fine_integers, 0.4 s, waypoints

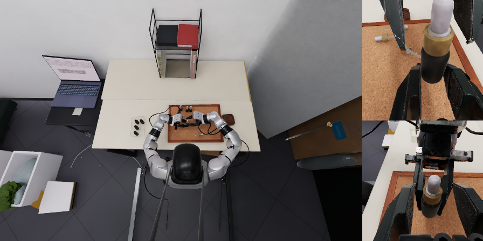R 304 -7 153, -2 90 -43, 100 3 1, 40. L 303 -2 107, -8 -92 -37, -100 8 1, 22. Camera -28 23 1045, 36 2 -93, 1 -100 -1
30422,-682,15342,-14977,-15615,-9565,3984,30282,-203,10671,14157,-15279,9455,2207

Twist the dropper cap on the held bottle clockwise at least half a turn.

30341,-837,15122,-14658,-15895,-9317,862,30367,-197,10665,14202,-15249,9503,0
